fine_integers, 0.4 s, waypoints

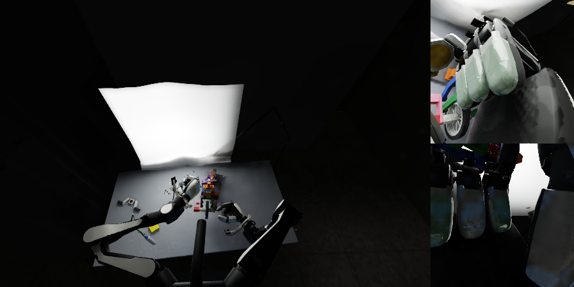R 265 -80 187, 9 73 67, -96 -13 27, 26, tips 44 96 65, 48 48 73, 19 76 -1, 32 72 -13, 47 73 -29. L 406 113 299, 64 35 -68, 52 -85 5, 30, tips 14 -99 66, 19 -45 73, 9 -76 -4, 27 -74 -14, 44 -77 -30. Camera -43 -41 1200, 63 -2 -78, -2 -100 1
26458,-8011,18714,-4882,8152,16981,2558,4354,9590,6491,4820,4816,7272,1926,7598,-115,3202,7218,-1303,4661,7274,-2868,40612,11337,29917,-26235,-7725,-11577,3024,1376,-9897,6641,1930,-4511,7290,897,-7585,-430,2716,-7422,-1410,4442,-7715,-2966

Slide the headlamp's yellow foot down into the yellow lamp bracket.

26468,-8011,18700,-4886,8161,16976,3111,4356,9520,6474,4816,4867,7254,1925,7598,-115,3202,7218,-1304,4661,7274,-2867,38211,741,31170,-26365,-839,-15253,0,1375,-9900,6642,1930,-4510,7290,896,-7585,-430,2715,-7421,-1410,4441,-7714,-2967
